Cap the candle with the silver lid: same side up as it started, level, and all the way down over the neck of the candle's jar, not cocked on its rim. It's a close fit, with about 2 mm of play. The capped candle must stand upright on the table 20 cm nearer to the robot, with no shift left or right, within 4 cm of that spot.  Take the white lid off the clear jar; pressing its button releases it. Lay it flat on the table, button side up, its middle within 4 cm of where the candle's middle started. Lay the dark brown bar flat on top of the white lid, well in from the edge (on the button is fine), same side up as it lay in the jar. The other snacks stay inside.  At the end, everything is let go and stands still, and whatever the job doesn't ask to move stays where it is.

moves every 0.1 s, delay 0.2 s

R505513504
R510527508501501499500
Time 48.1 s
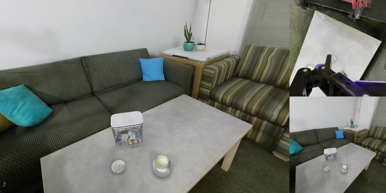C529 R422505313493599492414498551088e369405219

R515540512
R517548512
R519551512500502500500
R517540509
R518539509
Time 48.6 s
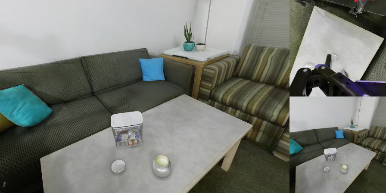C529 R425514317494600494414498552088e373402225

R519539510
R521543511500501499500
R519536508
R520539509
R521540510500500499500
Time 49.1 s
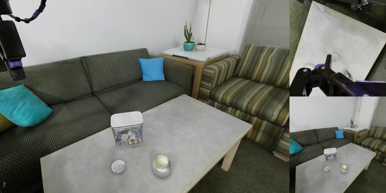C529 R430528321494600494416498554088e382397240

R523543513
R521536511500500499500
R522538511
R523539513500500499500
R525543514
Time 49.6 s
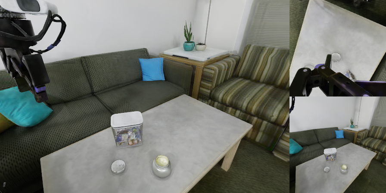C529 R434542325495600495417498555088e392397255

R521537511
R522539512500500499500
R522541513
R524544514501501498500
R521537512
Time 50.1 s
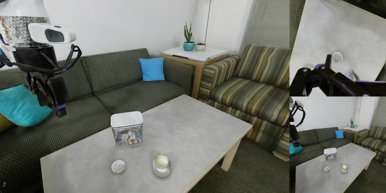C529 R440555329495600496417498556088e403400270

R521540512
R521541513
R523544515501501498500
R520538512
R520540512
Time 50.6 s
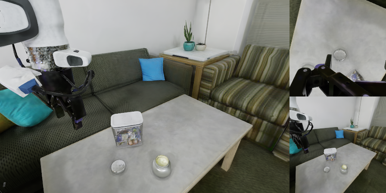C529 R445569333496600496418499557088e414408283

R520542513501502499500
R522544515
R519537513
R520540513
R521541514501501498500
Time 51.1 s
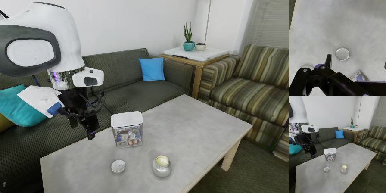C529 R450583337497600497418499558088e423419295

R522544515
R519537512
R519540512501501498500
R520542513
R521545514
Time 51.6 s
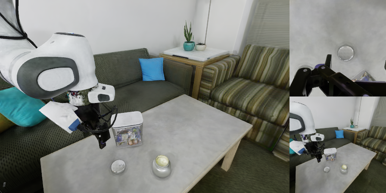C529 R455597341497600498419499559088e430431303

R518538512501501499500
R518540512
R518542512502502498500
R520546513502502498500
R517539511
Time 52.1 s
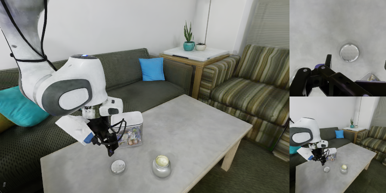C529 R460611344498600498420500560088e434445309

R516541511
R516539511
R516537510
R514529508
R512526506
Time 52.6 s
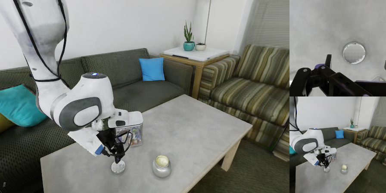C529 R464625348499600499420500561088e438458312

R511522506
R510519505
R509517504
R508514503
R507510501
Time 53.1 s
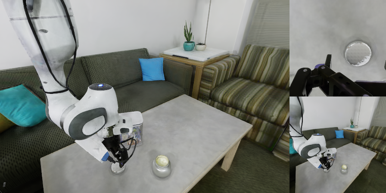C529 R466633350499600499421500561088e439468313

R507508501
R507508501
R507509500
R506509500
R505506499
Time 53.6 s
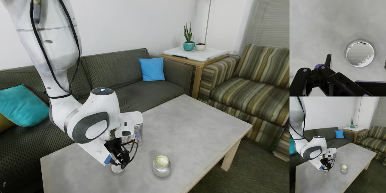C529 R467637351500600500421500561088e439472314

R505504499
R504501498
R504500498
R504499497
R504499497
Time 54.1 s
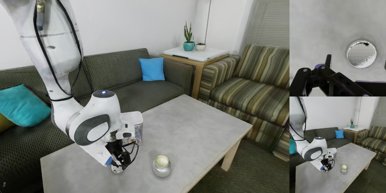C529 R468639351500600500421500561088e440474314

R503499497
R502499498
hold
hold
hold
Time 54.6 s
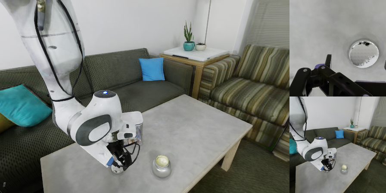C529 R469639351500600500421500561088e440474313

hold
hold
hold
hold
hold
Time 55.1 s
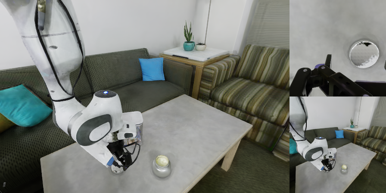C529 R469639351500600499421500561088e440475313

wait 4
R495508510
R492515517
R491517520
R493524517
R496528511
R500529507
R502528505
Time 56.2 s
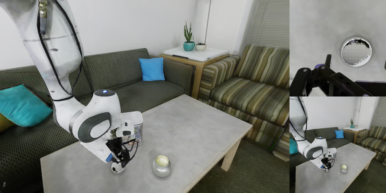C529 R466642355499600499421500561088e438477315

R502525504
R502519504
R501517504
R501516503
R501516502
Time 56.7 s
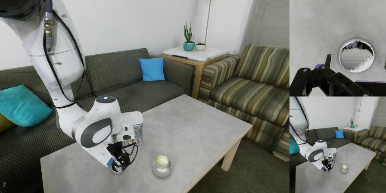C529 R466648356499600499421500561088e437484315

R501517502
R501515501
R501512501
R501510501
R500508501
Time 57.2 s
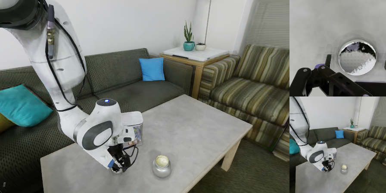C529 R466651357499600499421500561088e437487315

R500506500
R500504500
R500502500
hold
hold
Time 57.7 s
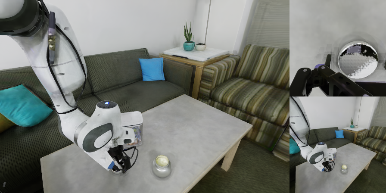C529 R466654357499600499421500561088e437489315

hold
hold
hold
hold
hold
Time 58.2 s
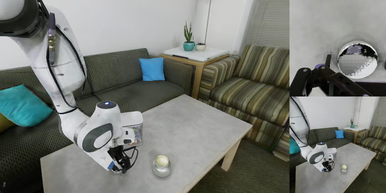C529 R466654357499600499421500562088e437490315

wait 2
R500499500501500500462
R500499500501500500462
R500499500501500500465
R500499499501500500474
R499499499500500500484
R499500498500500500487
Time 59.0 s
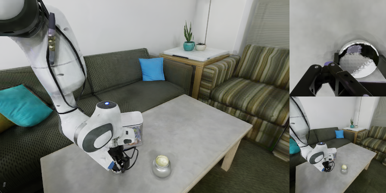C529 R467654357500600500421500562065e436490315

R499500498500500500487
R499500498500500500487
R499500498
R499500498
R499500498
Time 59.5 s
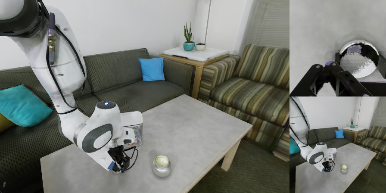C529 R467654357500600500421500562064e436490315

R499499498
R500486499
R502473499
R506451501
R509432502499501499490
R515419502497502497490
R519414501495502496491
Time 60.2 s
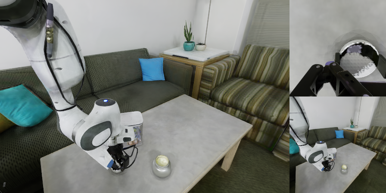C529 R467648357501600500421500562062e437484315

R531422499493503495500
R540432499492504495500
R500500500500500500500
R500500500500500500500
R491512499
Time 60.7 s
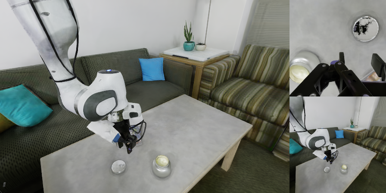C529 R479623358506600496422507562051e434464316

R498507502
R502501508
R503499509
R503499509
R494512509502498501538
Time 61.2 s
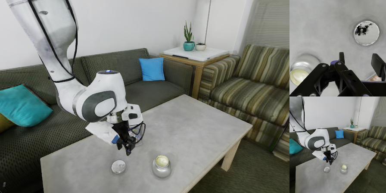C529 R477625356505600495422507562051e434463316

R485524508503496502538
R479537507503495503535
R478548505504495503526
R484546505504495503517
R491545506504495503508
